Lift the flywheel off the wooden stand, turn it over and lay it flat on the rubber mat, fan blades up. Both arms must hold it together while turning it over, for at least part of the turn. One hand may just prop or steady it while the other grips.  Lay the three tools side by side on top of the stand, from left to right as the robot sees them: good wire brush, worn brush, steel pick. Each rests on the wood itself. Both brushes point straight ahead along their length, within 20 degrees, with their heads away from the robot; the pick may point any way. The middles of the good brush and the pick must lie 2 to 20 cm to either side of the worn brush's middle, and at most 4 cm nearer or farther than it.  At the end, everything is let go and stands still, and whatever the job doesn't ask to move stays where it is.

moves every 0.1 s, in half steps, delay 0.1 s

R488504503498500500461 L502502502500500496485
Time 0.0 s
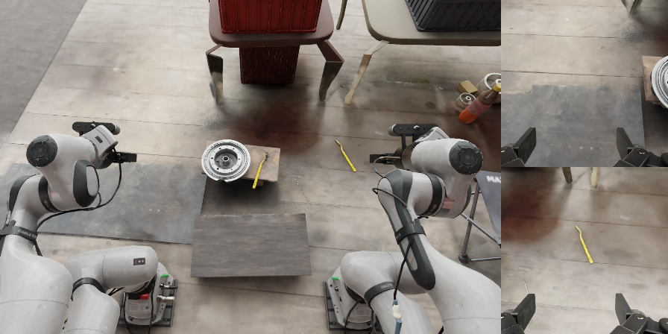C563 R610707365501588548600499499089e594660214 L390710368501589545600500496089e406658219

R476510506498500500461 L506506506497502492485
R453518513496500500464 L513510511497504482488
R439524518494500500475 L517512517494506478500
R451518516496500500485 L511508513497506482500
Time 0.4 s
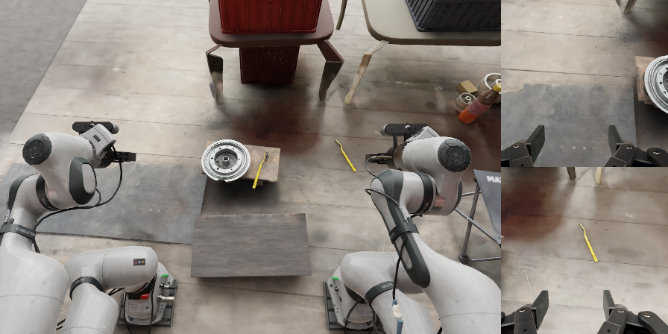C563 R604710366501589546600499499060e595658215 L392711369509589544600492495074e403656221

R453516515496500500495 L511508513497504484500
R447518514496502500500 L515510513497504480500
R429526517492500501500 L517514515494508476500
R455516517 L511510513495506484500
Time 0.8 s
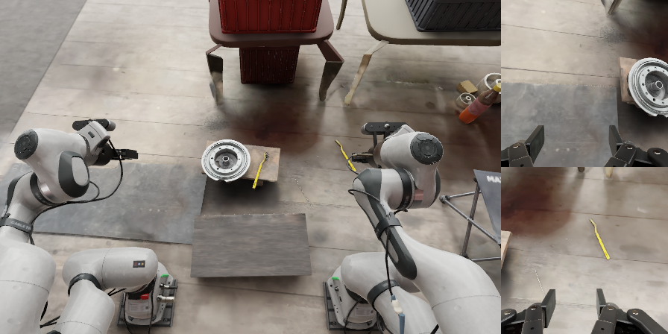C563 R592714369501591542600499499050e596654220 L394713371523588541597479492075e398651225

R461512515496500500500 L511506511497504484500
R449516514496502500500 L515508511497504480500
R427526517494502500500 L517514513494506474500
R455516517 L509510513495506484500
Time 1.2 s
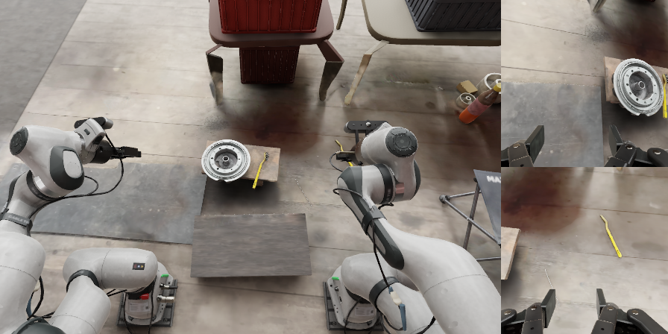C563 R582718371501592539600499499050e596648226 L397716373536586537593465490075e392648230

R461514515496500500500 L511506513497506484500
R449518514494500500500 L513508511497504480500
R427526519492500501500 L515514515494506474500
R453516517 L511508513495504484500
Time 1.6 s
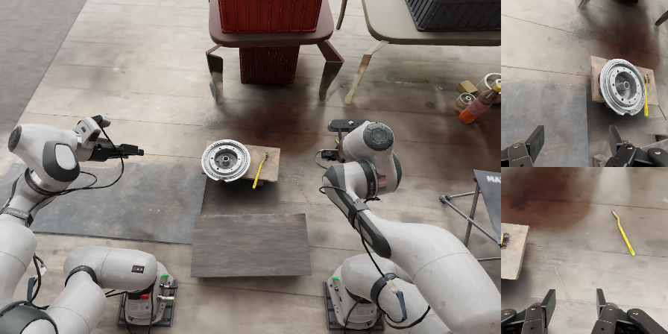C563 R571723374501594535600499499050e595643234 L399718376548581533587453488075e387644236

R459514515496500500500 L511504513497504484500
R449518512496500500500 L515508511497504480500
R427526519492500501500 L515516513494508476500
R455516517 L509510513497506486500
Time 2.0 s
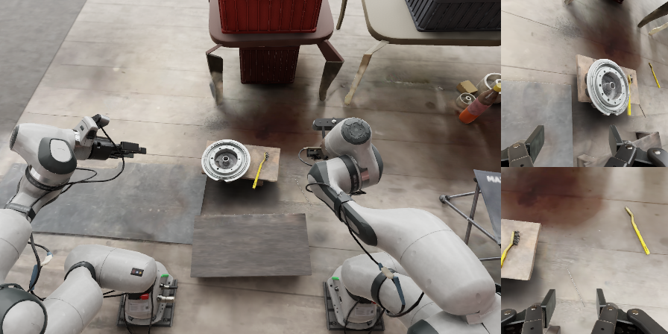C563 R561727376501595532600499499050e593638243 L402720378560575529580441488075e382641243

R461512515496500500500 L511504513497504484500
R449516514496500500500 L515506511496504478500
R427528517494500500500 L515516515494506476500
R453518517 L509510517497504486500
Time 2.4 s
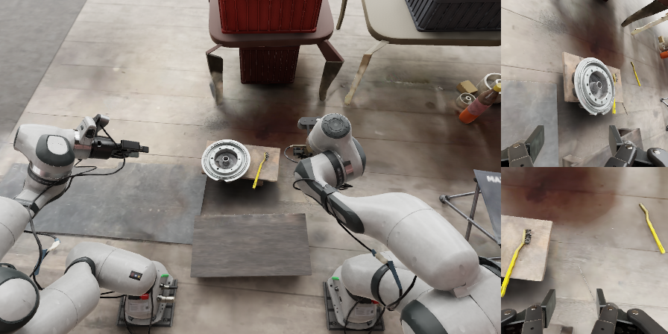C563 R550731379501596528600499499050e591635252 L404722380570567525571430487075e378639251

R463514517496502500500 L511504513497504484500
R451516514496502500500 L513506509496504478500
R429528519492500499500 L513514515494508476500
R457518519 L509510515497506486500
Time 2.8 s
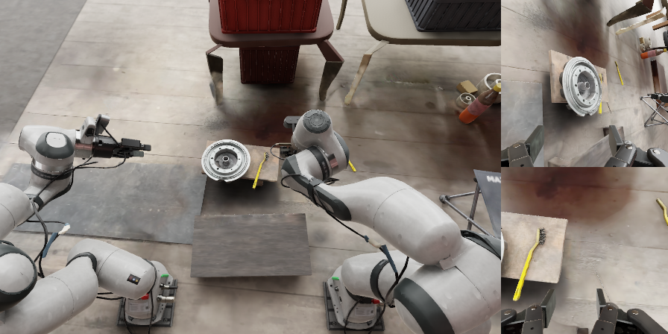C563 R539735381500597524600500499050e588632263 L407724382579557521560421487075e376637260

R461514519496500500500 L509506515497504484500
R451516514496500500500 L511506511496504478500
R429526515492500501500 L515516513496506476500
R455518517 L509512515497504486500
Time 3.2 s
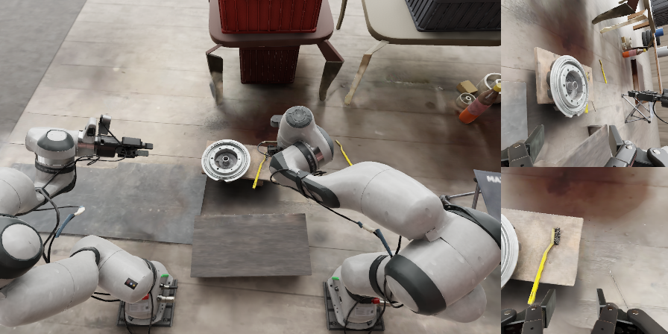C563 R529739384500598521600500499050e585631274 L409725384587547517549414488075e376635272

R461514517496502498500 L511506515497504484500e531492568
R451516514496502498500 L509504511496504478500
R429526517494500498500 L513514517494506476500
R457518519 L511514517497504488500
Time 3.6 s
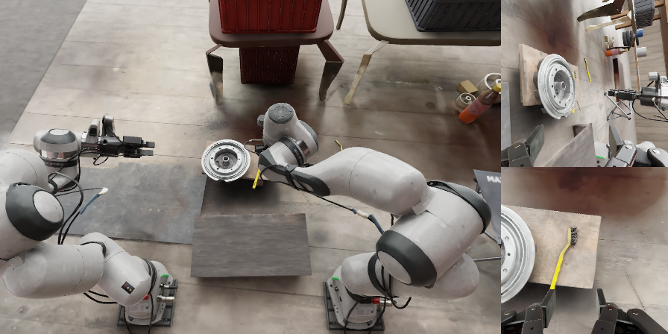C563 R518744387500599517600500499050e583632286 L411727387593535513536407489075e383633287

R461514517496500498500 L509508515499504486500
R449516512494500500500 L507502510496504478500
R429524517492500501500 L511512511494506474500
R457520519 L513518517497506486500e540534583
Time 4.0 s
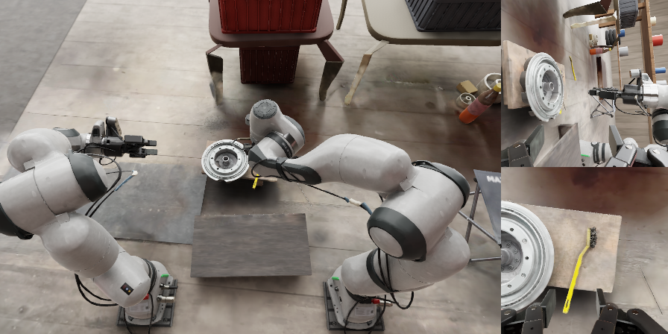C563 R508748389500599513600500499050e581635298 L413729389597523509524403491075e397636308

R459514517496500498500 L511504515499504484500
R449514512496500498500 L503496510497502480500
R429526517494500498500 L511512513494504476500
R457520519 L515520517497504486500
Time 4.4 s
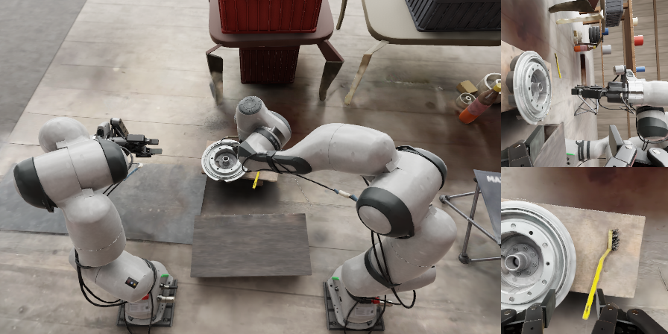C563 R497752392500600509600500499050e578639309 L415731391599510506511401493075e401643323

R461514519496502500500 L511508515497504484500
R451512516494502500500 L505500512497504480500
R433524515492500499500 L509510513494506476500
R455522517 L511516513497504484500
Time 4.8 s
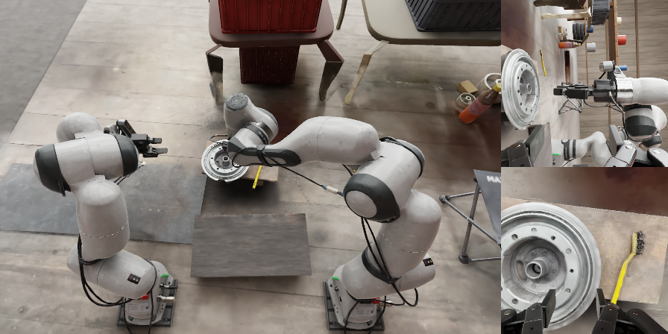C563 R487756395500600505600500499050e574645319 L418733394600497503498400496075e402651333

R469510516498500500500 L509506511497504488500
R471506510 L503498508497502488500
R467512508496500500500 L503504510497502488500
R473514510 L505510510497502490500
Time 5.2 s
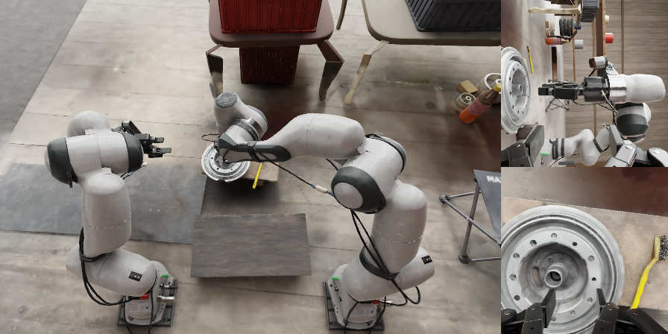C563 R479759397500600502600500499050e569652325 L420734396599488500488401499075e402657340

R481506511 L506504506499502492500
R486502507 L502500504500502494500
R486504503498500498500 L500502504500500494500
R488506507 L502502504
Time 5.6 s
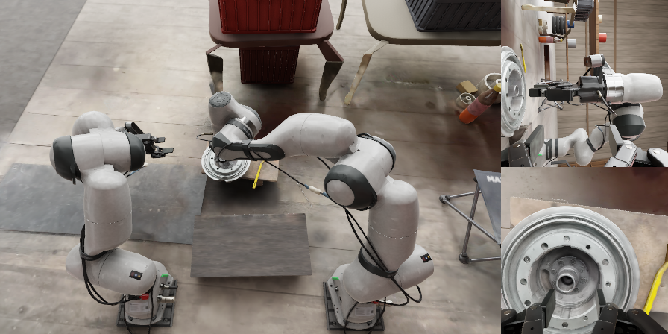C563 R475761398500600501600500499050e566655328 L421735397599483499483401500075e401661343

R487506509 L502504504500502494500
R486506507 L502504504500502494500
R490502505 L500504506
R496500504
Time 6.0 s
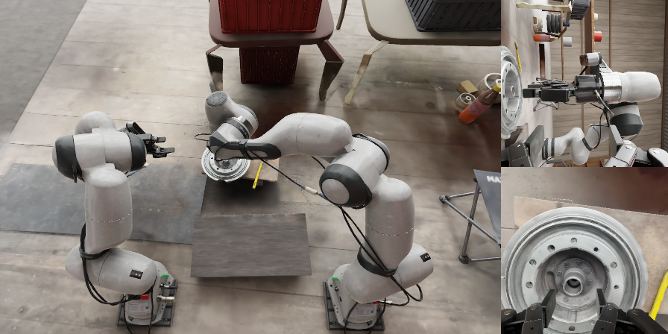C563 R472762399500600500600500499050e564658329 L421736397598480499480402500075e401663345

hold
hold
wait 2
R498510502
R494520504
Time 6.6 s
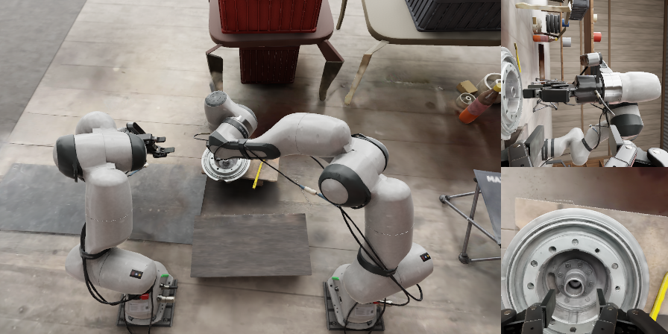C563 R472762399500600500600500499050e564659330 L421736398598480499480402500075e401663345

R492534505
R494536504
R496526502
R498518502
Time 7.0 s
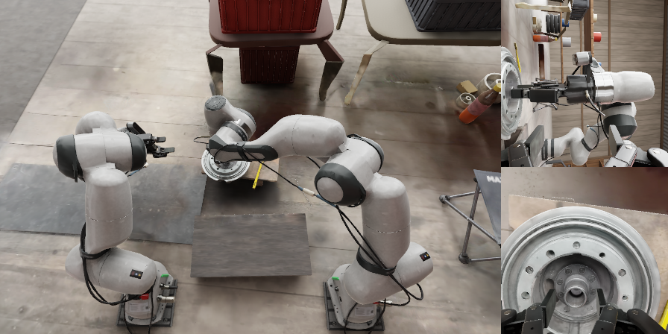C563 R471768399501600500600499499050e562661332 L421736398598480499480402500075e401663345

R500516502
R500520502
R498520500
R498512500
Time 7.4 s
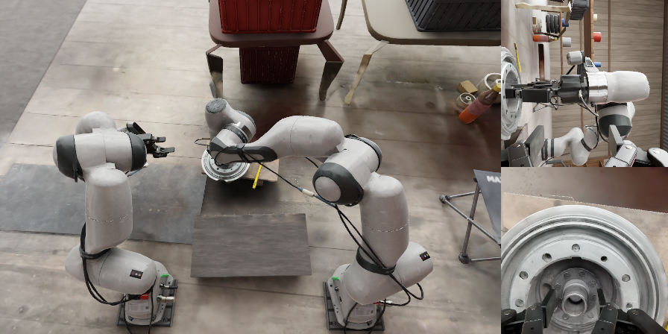C563 R471772400501600500600499499050e561663332 L421736398598480499480402500075e401663345

R500510500
R500512502
R500516502
R498510500
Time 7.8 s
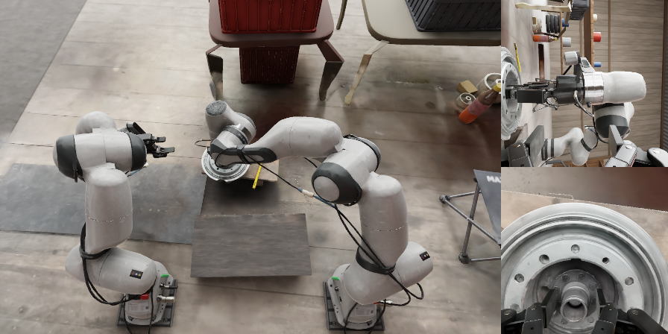C563 R471775399501600500600499499050e561663333 L421736398598479499479402500075e401663345

hold
hold
hold
hold
R502498502498500500460
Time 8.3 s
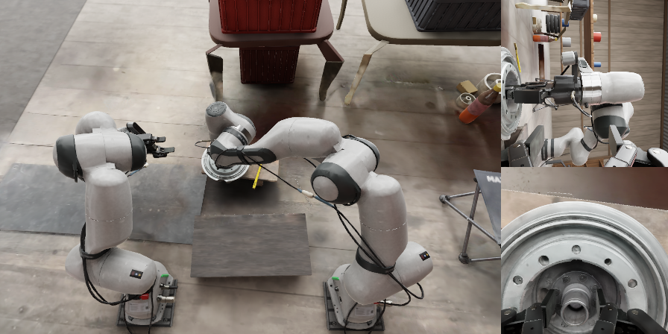C563 R471775399500600500600500499050e561664333 L421736398598479499479402500075e401663345

R502500500498500500460
R500500500498500500460
R498500498500500500463
R500500498500500500469
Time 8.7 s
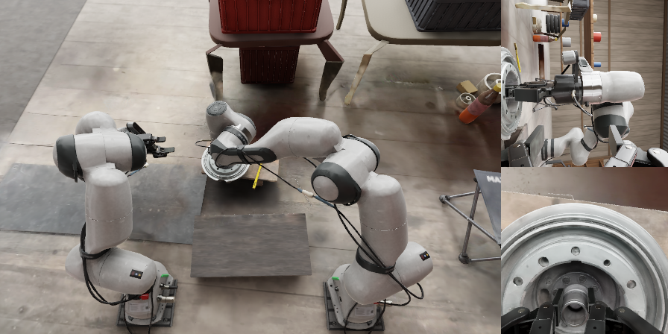C563 R471775400500600500600500499031e561664333 L421736398598479499479402500075e401663345

R500500498500500500469
R500500498500500500469
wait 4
R500488498
R500474498
R500444498
R498416502
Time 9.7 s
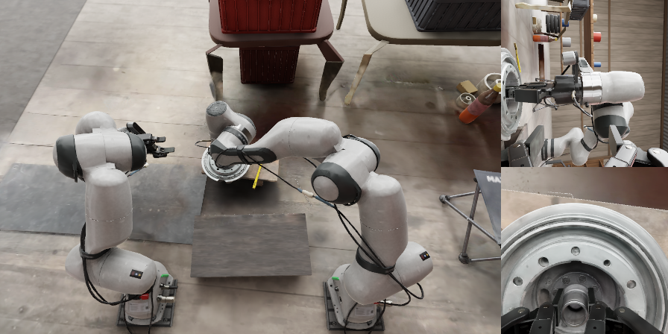C563 R472775399501600499600499499031e561663333 L421736398598479499479402500075e401663345

R495412510
R495414510502500506490
R494422506501500510490
R495420508501500512490
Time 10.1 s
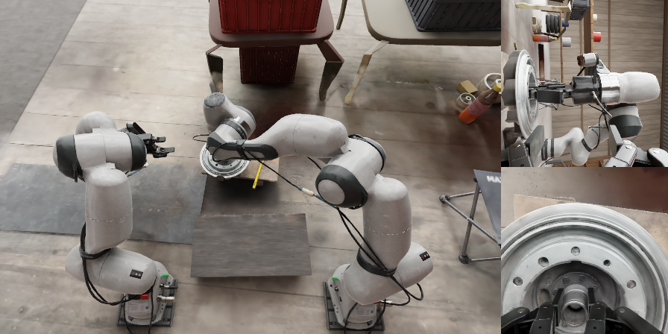C563 R471763398500600499600500499031e563658329 L421736398598479499479402500075e401663345

R490408507501500520490
R488412503502500528490
R482416503503500538490 L508496499500500496500
R484420505503502542490 L518494499499500492500
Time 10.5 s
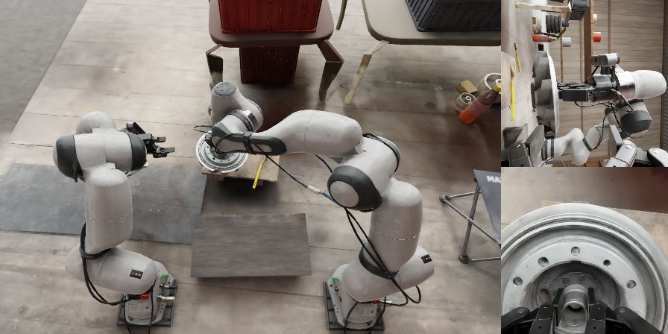C563 R469750398485599499599515499031e569652326 L421736398598479499479402500075e401663345

R482422501501502544490 L536488499499500484500
R478424502503500544490 L546486501498500478500
R478420504505500542490 L560482500500500472500
R478420504505502542490 L564482501500500470500
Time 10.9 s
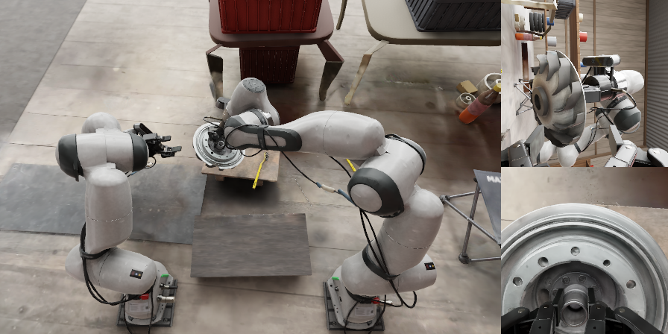C563 R466739397458591499591542498031e578645320 L429733397594467499467406501075e402664346

R484438507504502528490 L542490501501500480500
R486442507502500526490 L536490501499500482500
R481440509502500528490 L532484500501500480500e496510506
R479432512504502532490 L544486501500500478500e501512508
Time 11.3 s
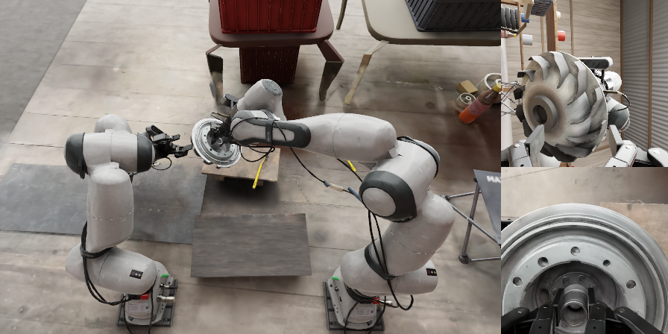C563 R464732396442582499582558499031e582642317 L439730397588452499452412501075e405667347

R489448511505504520490 L528498502499500488500
R488456507503502516490 L514496501499500492500
R485452509503502516490 L512492499499500490500
R485448515503502518490 L522494500501500488500
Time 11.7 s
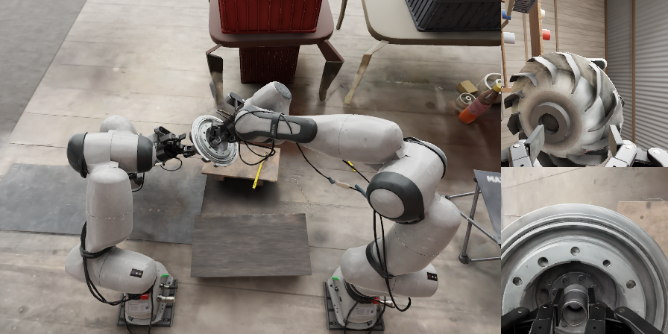C563 R463728396433574499574567499031e585641316 L445728398583444499444417502075e405669348

R487452515503502516490 L520498501499500490500
R489458511503502514490 L512498501500500494500
R487460513503502512490 L506498502500500496500
R487458513503502512490 L508496499502500494500
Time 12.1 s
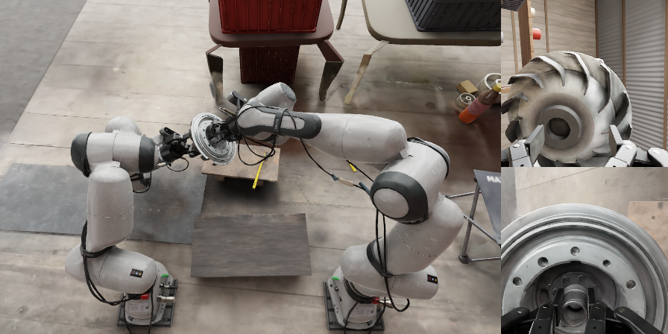C563 R462725396428570500570572499031e586641316 L449727398579439499439421502075e406670349

R487456513503502512490 L512496499502500494500
R489454513503502514490 L512498499500500494500
R489460515503502510490 L506502502
R491464513503502508490
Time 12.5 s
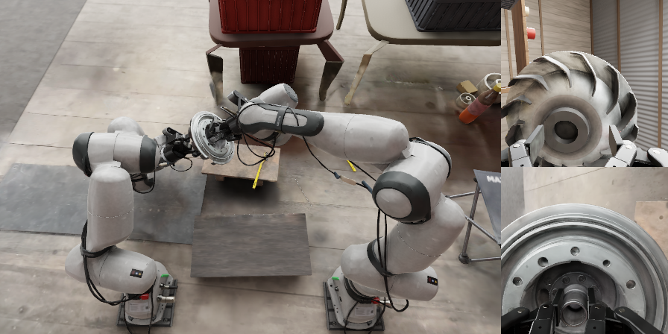C563 R462723396425566500566575499031e587641316 L451726398577437499437423502075e407670349

R491468515502502506490
R491466515502502506490
R489466515502502506490
R489466515502502506490
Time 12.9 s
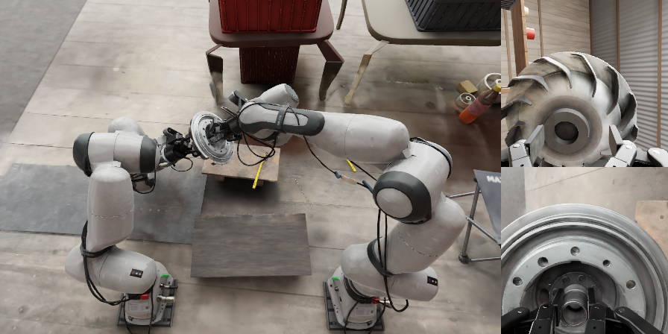C563 R462722396425566500566575499031e588641316 L451726398577436499436423502075e407671349

R493474511
R498490504
hold
R498494502
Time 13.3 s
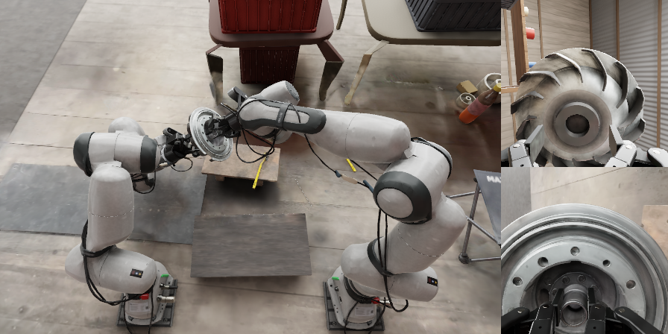C563 R461719397424565501565576499031e588641316 L451726398577436499436423502075e407671350

R498494502
hold
hold
hold
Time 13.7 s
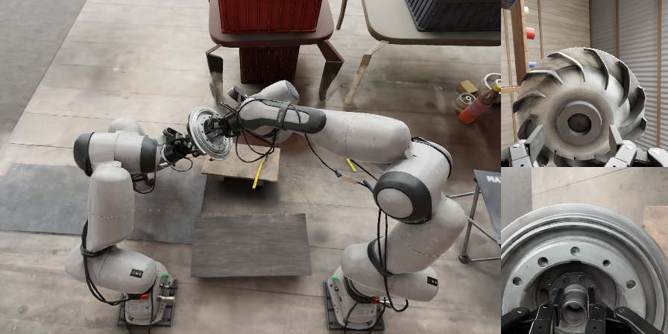C563 R461719397423564501564577499031e588641316 L451726398577436499436423502075e407670349

L508492499
L516484499
L528474498
L534468498
L530474498
L524480498
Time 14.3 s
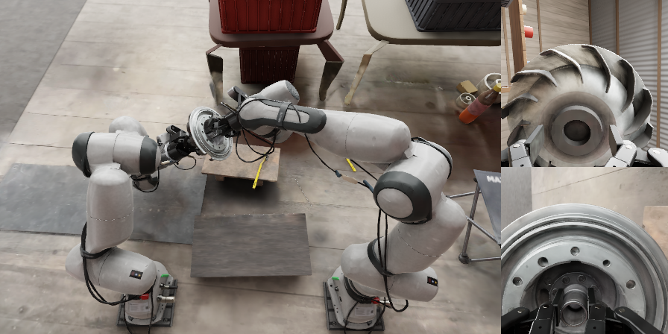C563 R461719398423564501564577499031e588641316 L456721397577436498436423502075e409667347

L514488501
L510490501
L506494500
L504496500
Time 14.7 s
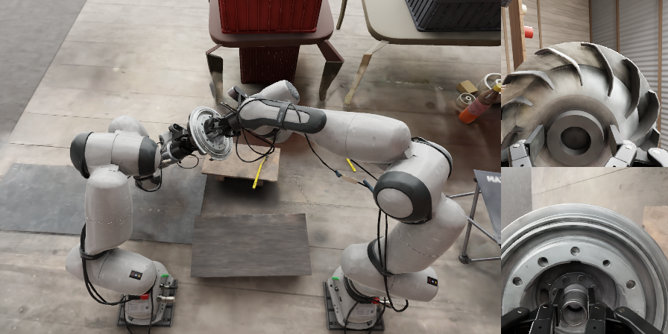C563 R461719398423564501564577499031e588641316 L459719397577436499436423502075e410664345

L504496500
L504496500
L504496500
L504496500
L504496500
L502498498
hold
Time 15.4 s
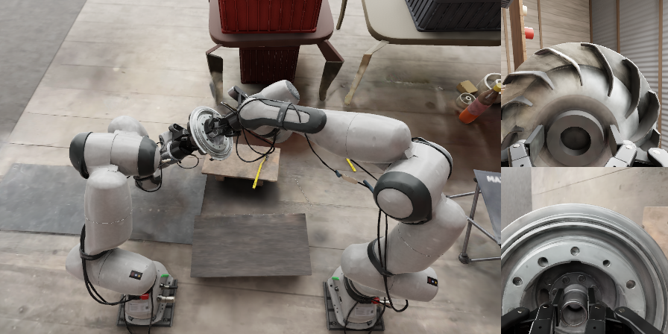C563 R461719398423564501564577499031e588641315 L459719397577436499436423502075e410664345

hold
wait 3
L500498498502500498460
L500500498502500498460
R498502498 L500498498502500498460
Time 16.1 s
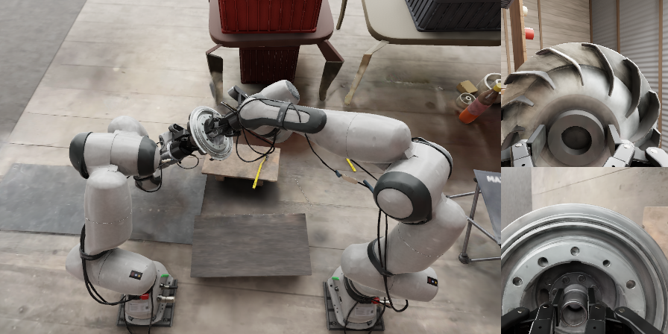C563 R461718398423564501564577499031e588641315 L459719397577436500436423501067e410664345

R498506496 L502498498502502500460
R498504496 L502498498502502500460
R498504496 L502498498500502500460
R494504496500500504490 L500496498500502504490
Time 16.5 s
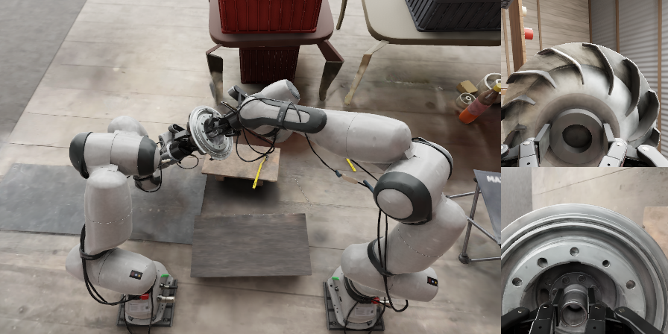C563 R461718398423564501564577499031e588641315 L458719397577436500436423501062e409664345

R492504495501500508490 L496496498501500508490
R485500493499500520490 L488492497501500518490
R481500491500500526490 L484490495500500526490
R475496490500498534490 L480488495500500534490
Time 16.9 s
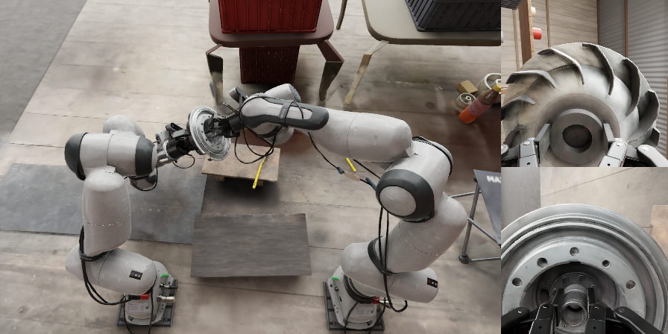C563 R459718397418557502557582499031e590642318 L457719397582443499443418502062e408660342

R473496490501498538490 L475486494501500538490
R473496488501498540490 L475486494501500538490
R473496488501500540490 L477486494501500538490
R473494486501500538490 L477484492501500536490
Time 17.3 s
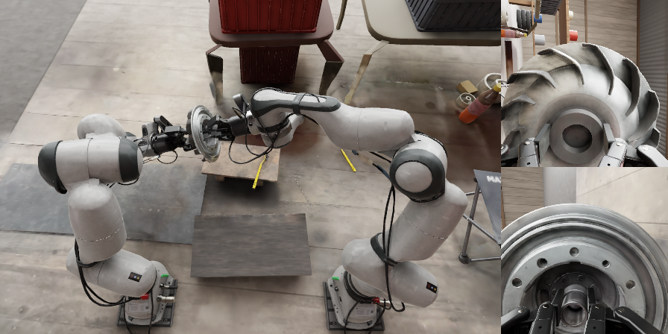C563 R454717397406534502534594499031e600653332 L452717396595467499467405501062e405648329

R471492486503498538490 L475482492501500538490
R471492486503498540490 L475482492501500536490
R471492486503498540490 L475482494501502536490
R471494484503498540490 L475482492501502536490
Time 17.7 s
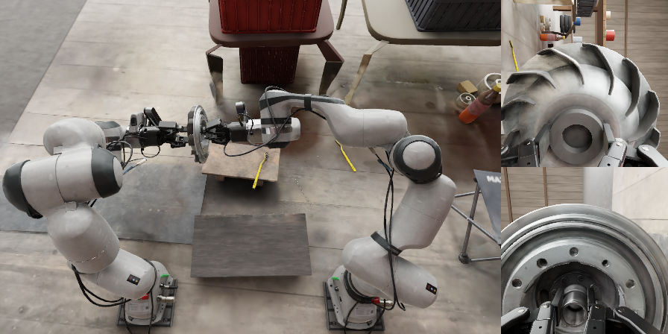C563 R449715396400507502507600499031e609673347 L447715395600495499495400500062e400638313

R471490482503498540490 L475478492501500536490
R471488482503498540490 L475476492499500536490
R471492480503498538490 L475480492498500534490
R481496483502498522490 L486486495499500518490
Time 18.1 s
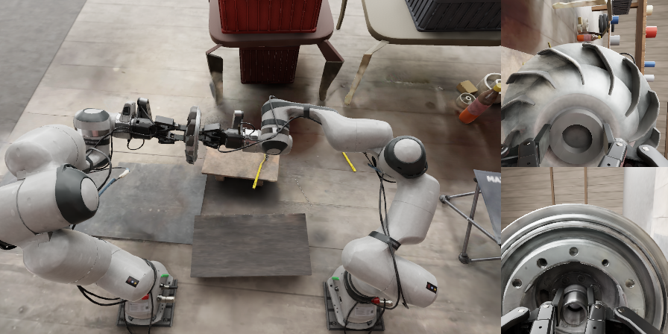C563 R444714395402479503479598499030e611693355 L442713394597523499523403499062e394633297

R483496483503498520490 L488484495499500516490
R485494483503498520490 L490482495499500516490
R481492481504498528490 L485480493498500524490
R485498481503498516490e480516505 L487488493497500512490
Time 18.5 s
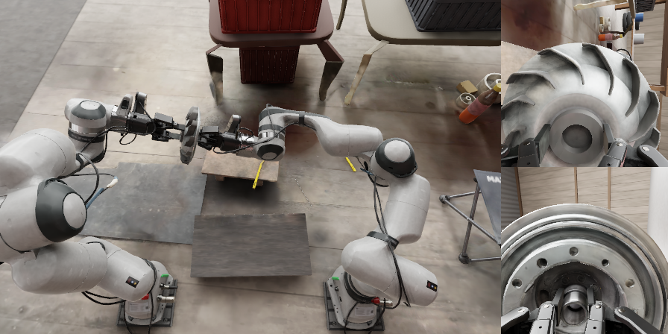C563 R442713394407464503464593500030e608702357 L439711394592539499539408499062e391632289

R489498481503496512490e480498503 L492488495499500508490
R489492483503496516490 L492480497499500510490
R485492481503498520490 L488480495497500516490
R484500479503498518490e472516504 L487488493497500512490
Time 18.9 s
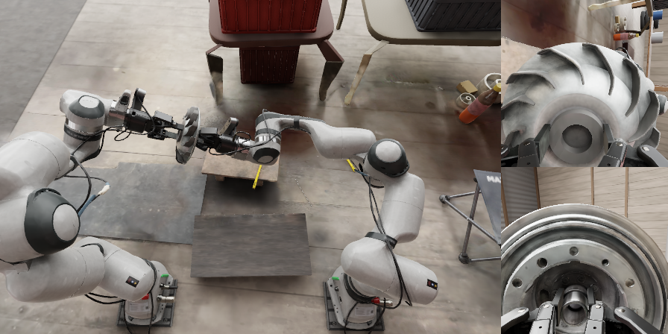C563 R439712394412453503453588500030e605706358 L437710393587549499549413499062e389631284

R491500481503498512490e478494502 L494488494499498508490
R495494484502496506490 L498482498
R495496482 L498484498e504500494
R497504482 L498492496e506500504
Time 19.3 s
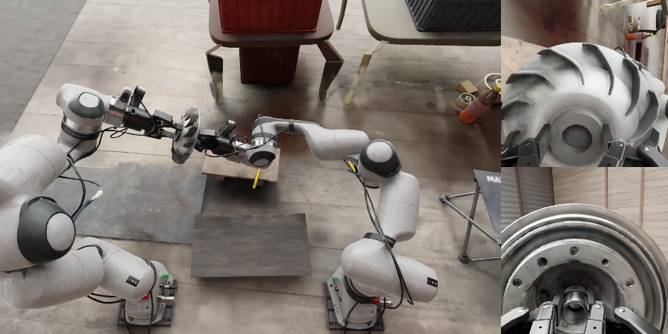C563 R438712393415447503447585500030e601707358 L436709393584555500555416499062e388631281

R499504484 L500492498
R499502484 L500490498
R497500484 L500490498
R497500486 L500490502
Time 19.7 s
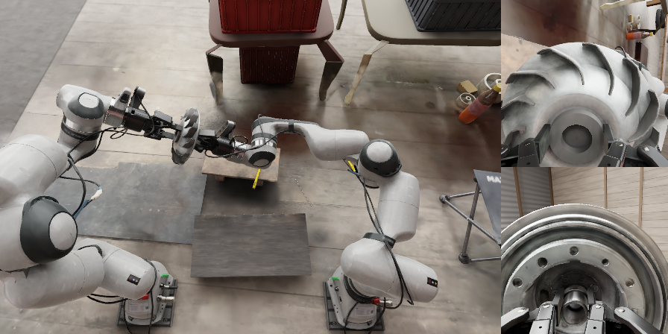C563 R438712393415447502447585500030e601707358 L436710392584554499554416499062e389631281

R497500488 L500490504
R499502490 L500490504
R497504490 L500494506
R497504492 L500494506
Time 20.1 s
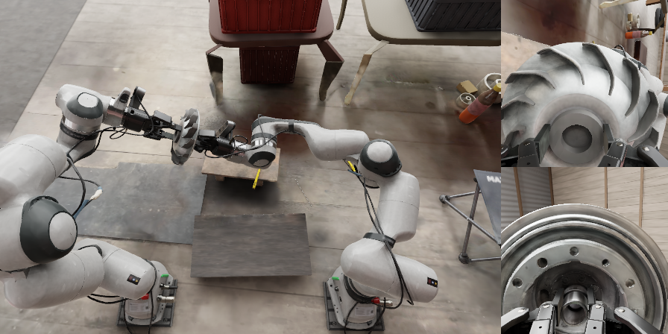C563 R438711392415447502447585500030e601707358 L436709392584554499554416500062e389631281

R497504492 L500494506
R497506492 L500494506
R497506492 L500494506
R497506492 L500494506
R497506492 L500494506
R497506492 L500494506
R497506492 L500494506
R497506492502500500514 L500496506
R497506492502500500511 L500496506
R506510494502500500511 L500496506
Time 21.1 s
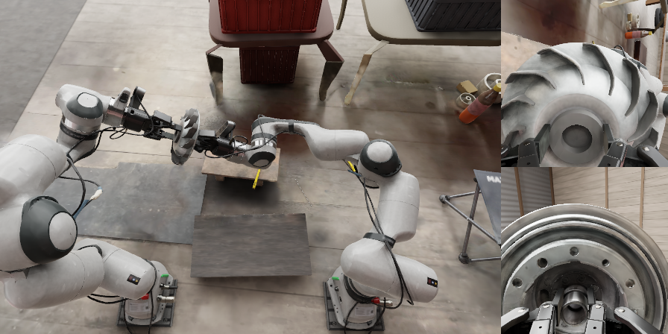C563 R438711391416446501446584501034e601707358 L436709392584554499554416500062e389631281

R515518507498500498505e506480498 L500494502
R539526519498502496500e524474496 L496492496
R551530512 L492492499
R563532514497502490500 L486492499
